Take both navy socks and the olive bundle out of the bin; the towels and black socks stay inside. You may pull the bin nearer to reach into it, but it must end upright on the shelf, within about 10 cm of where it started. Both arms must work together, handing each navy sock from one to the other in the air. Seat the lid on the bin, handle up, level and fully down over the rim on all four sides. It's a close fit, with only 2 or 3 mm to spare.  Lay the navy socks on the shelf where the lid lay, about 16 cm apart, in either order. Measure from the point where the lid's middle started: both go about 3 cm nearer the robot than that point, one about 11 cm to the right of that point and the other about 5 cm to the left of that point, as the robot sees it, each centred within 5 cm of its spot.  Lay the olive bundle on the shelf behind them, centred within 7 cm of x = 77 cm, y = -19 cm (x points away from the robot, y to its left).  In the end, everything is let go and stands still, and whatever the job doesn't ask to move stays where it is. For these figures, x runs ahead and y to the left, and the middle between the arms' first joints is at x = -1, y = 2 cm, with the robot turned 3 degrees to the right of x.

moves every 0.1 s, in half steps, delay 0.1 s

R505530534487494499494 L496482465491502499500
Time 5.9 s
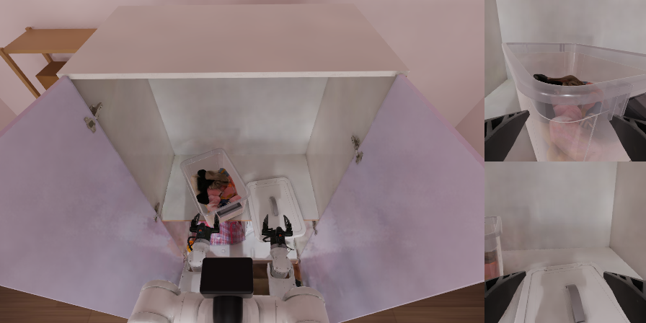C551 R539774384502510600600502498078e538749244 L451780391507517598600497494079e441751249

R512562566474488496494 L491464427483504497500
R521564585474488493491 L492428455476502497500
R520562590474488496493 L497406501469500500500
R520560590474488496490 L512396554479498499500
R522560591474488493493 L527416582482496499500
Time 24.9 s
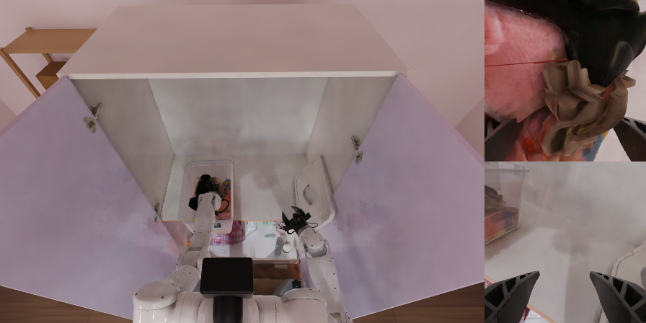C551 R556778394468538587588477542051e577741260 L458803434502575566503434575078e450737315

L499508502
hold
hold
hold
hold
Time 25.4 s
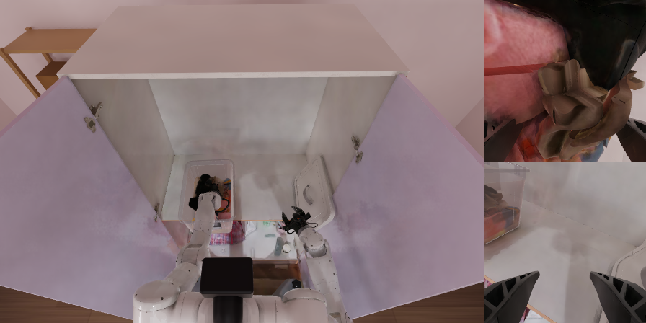C551 R556778394468538587588477542051e577741260 L458804435502575566503434575078e450736317

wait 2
L500502500500500500460
L500502500500500500460
L500500500500500500465
L502498501500500500474
L500498500500500500478
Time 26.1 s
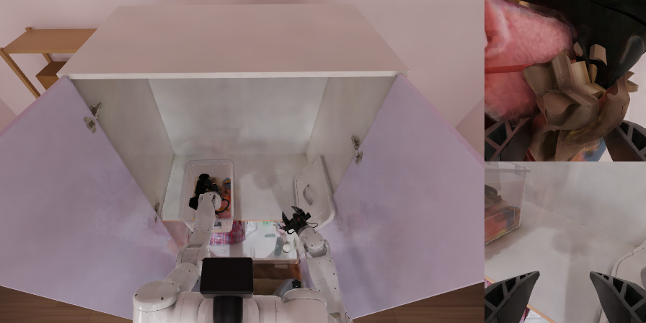C551 R556778394468538587588477542051e577741260 L458805435502575566503434575054e450736317

L500498500500500500478
L500498500500500500478
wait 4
L501488498
L500478496
L503470495
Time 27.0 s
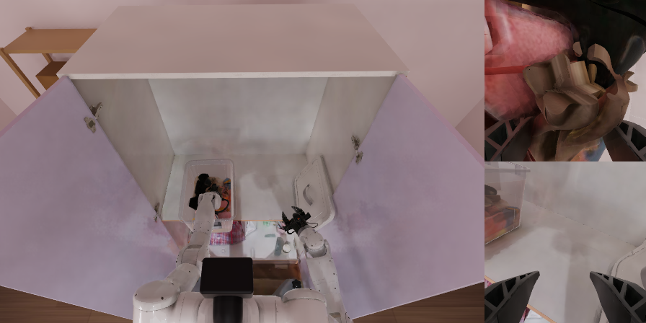C551 R556778394468538587588477542051e577741260 L458804434502576564503435576053e450737316

L504464498
L504458500
L505458503
L506470506
L506482509
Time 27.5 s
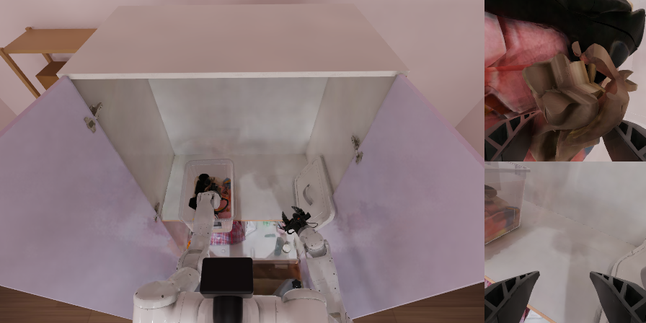C551 R556778394468538587588477542051e577741260 L458798431502577564503436577053e450739312

L505488508
L505488508
L505488508
L506486509
L506486509
L505490508
L502490508
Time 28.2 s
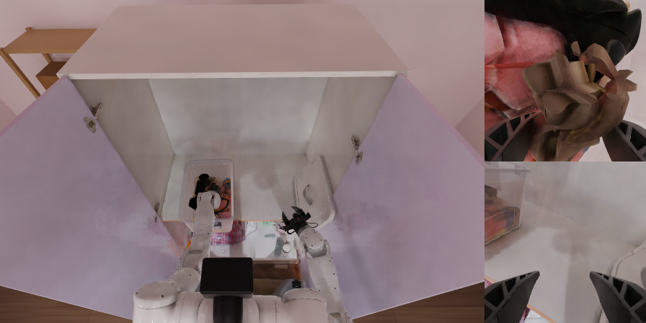C551 R556778394468538587588477542051e577741260 L458798432502576565503435576052e451739312

L502490508
L502490508
L501492505
L501492505
L501494505
L501494505
L502494504
L502494504
L502494504
L501494503
L501494503
L502494504
L502496504
L501496503
L501496503
L502496504
L502496504
L502454501503500499504
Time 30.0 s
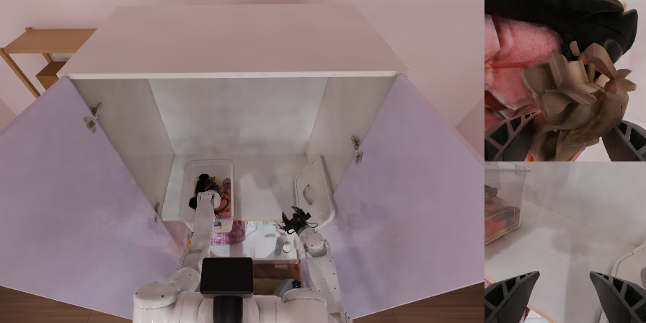C551 R556778394468538587588477542051e577741260 L458797432502576565503435576052e451739312

L503412499505502499500
L504388505508504498500
L503392499507504500500
L507392500507504500500
L512392500507504500500
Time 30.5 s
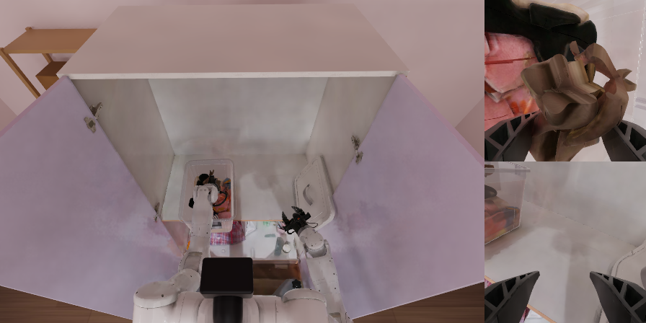C551 R556778394468538587588477542051e577741260 L458776431504575566504433575052e452740311

L528394500508506498500
L545398499510508499500
L571418494509512501500
L589432493511514502500
L602452490509516501500
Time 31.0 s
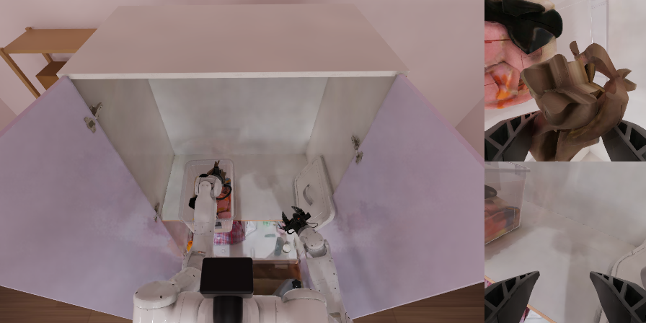C551 R556778394468538587588477542051e577741260 L469755429509571570510430570052e456738312

L608464488509514501500e513496498
L609480489509514501500e510498499
L608494491508514502500
L611512490505512503500
L611520490505512503500
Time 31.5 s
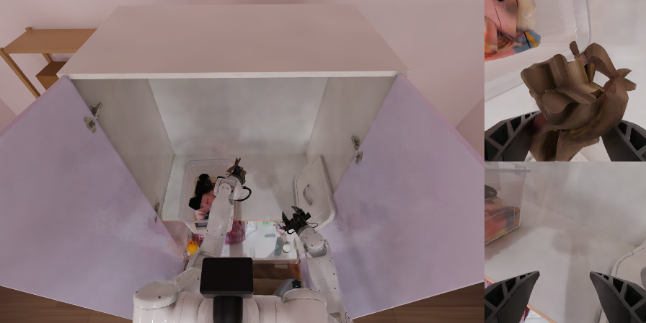C551 R556778394468538587588477542051e577741260 L499750426517566573520425563052e462736311

L608530491503512502500e509490508
L604534491502512504500e504488512
L583554490506512506500
L574572489503510502500
L544600485499506502500
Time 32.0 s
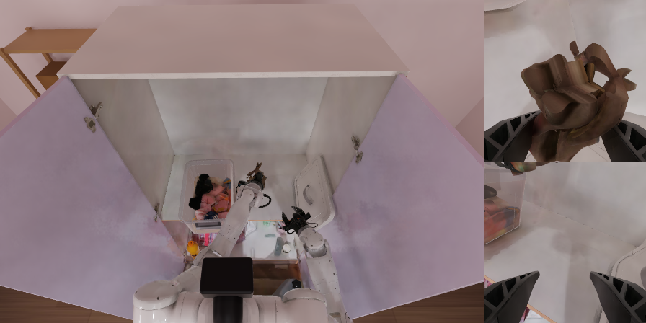C551 R556778394468538587588477542051e577741260 L522762424522564574528423558052e466735311

L523606486500504500500e485512493
L505612484500504500500e478516494
L495612490
L494610487500504500500
L490608485
